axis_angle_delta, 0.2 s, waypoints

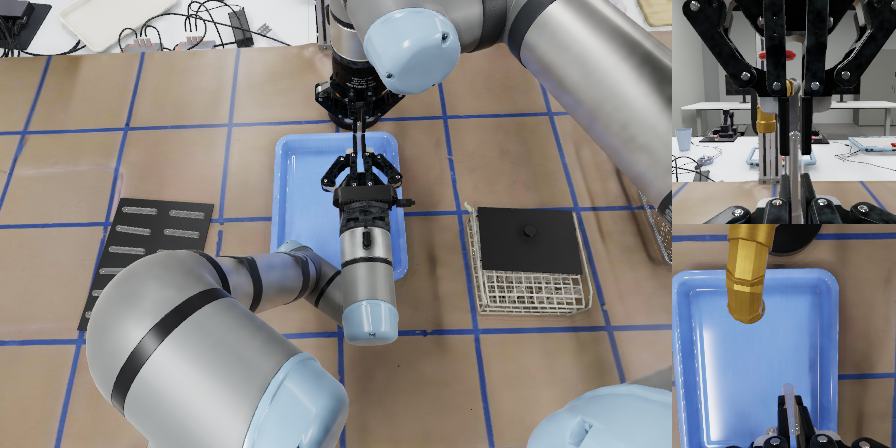R 603 -44 241, 0 0 -100, 1 -100 0, 10. L 593 -44 202, 100 1 0, 1 -100 1, 10. Camera 176 -17 806, 41 2 -91, -2 -100 -3

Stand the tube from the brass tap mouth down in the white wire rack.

right position: 0.1 0.0 0.1; rotation: 0.41 -0.91 -0.05 0.4; gripper: 0.0
left position: 0.1 0.0 -0.1; rotation: 0.65 0.08 0.76 0.2; gripper: 3.0
